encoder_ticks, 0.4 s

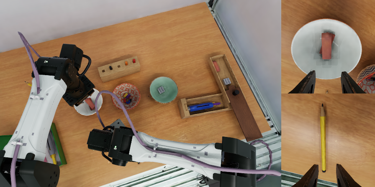R joints 62 116 92 -67 0 42, 178 30 72, -1 -1 -100, 35 -94 1, 24. L joints -22 127 119 -81 1 -50, 401 139 110, 0 -1 -100, 46 -89 1, 34. Camera 153 -3 759, 29 -9 -95, -29 -96 0
2757,3364,3093,1285,2051,2521,24,1798,3498,3402,1122,2058,1484,34

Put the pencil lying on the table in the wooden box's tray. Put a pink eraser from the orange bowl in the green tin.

2756,3366,3094,1286,2055,2521,24,1800,3507,3402,1119,2052,1489,34
